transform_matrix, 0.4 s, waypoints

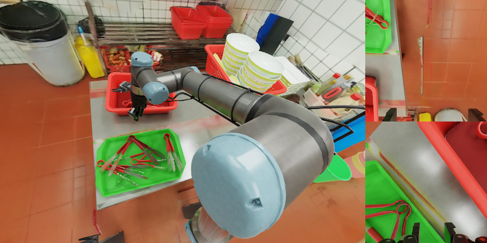R 514 -22 144, -9 13 -99, 72 -68 -16, 33. L 373 362 435, 47 0 -88, -1 100 -1, 87. Camera 82 0 776, 47 -31 -83, -32 -93 17
right matrix: 0.687 0.721 -0.087 0.514 0.725 -0.675 0.134 -0.022 0.038 -0.155 -0.987 0.144; gripper: 0.033
left matrix: -0.881 -0.013 0.474 0.373 -0.014 1.000 0.001 0.362 -0.474 -0.006 -0.881 0.435; gripper: 0.087

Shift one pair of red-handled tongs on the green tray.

right matrix: 0.845 0.523 -0.108 0.449 0.534 -0.826 0.178 -0.010 0.003 -0.208 -0.978 0.142
